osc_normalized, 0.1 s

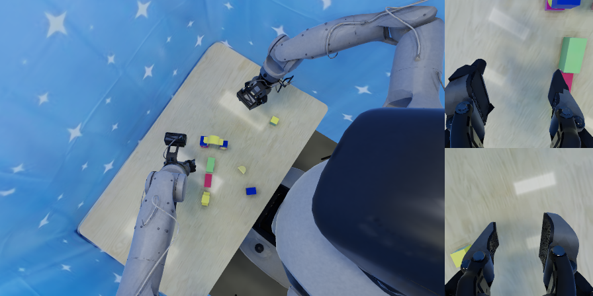R 372 -242 121, 13 56 -82, 97 -24 0, 44. L 438 76 131, 20 -35 -92, -87 -50 0, 60. Camera 260 88 1032, 10 -14 -98, -82 -57 0

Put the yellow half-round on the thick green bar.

[0.000, 0.000, 0.000, 0.000, 0.000, 0.000, 0.27, -0.130, -0.081, -0.021, 0.084, 0.025, -0.128, 0.00]
